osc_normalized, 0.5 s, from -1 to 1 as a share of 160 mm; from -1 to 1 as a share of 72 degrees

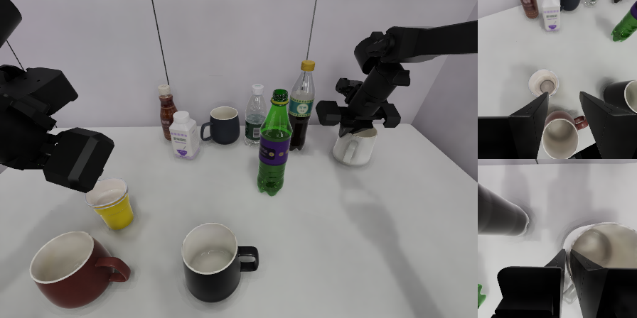R 511 -279 77, 31 9 -95, 7 -99 -8, 3. L 249 212 189, 49 -18 -85, -34 -94 1, 39. Camera 1 -7 404, 78 0 -63, 0 -100 0

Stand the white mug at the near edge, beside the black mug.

[0.003, 0.000, 0.232, 0.000, -0.002, -0.001, 1.00, 0.000, 0.000, 0.000, 0.000, 0.000, 0.000, 0.07]
